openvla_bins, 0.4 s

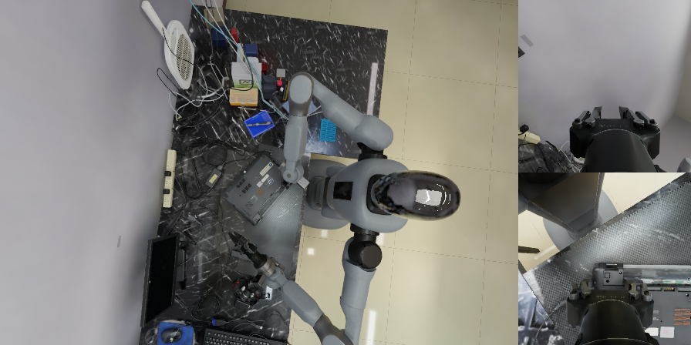R 164 41 1359, 5 16 99, -66 75 -9, 64. L -109 258 1021, -62 -72 -30, 66 -27 -70, 35. Camera 1419, 0 -7 -100

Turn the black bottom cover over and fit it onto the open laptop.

129 129 133 128 128 128 57 128 128 128 128 128 128 90
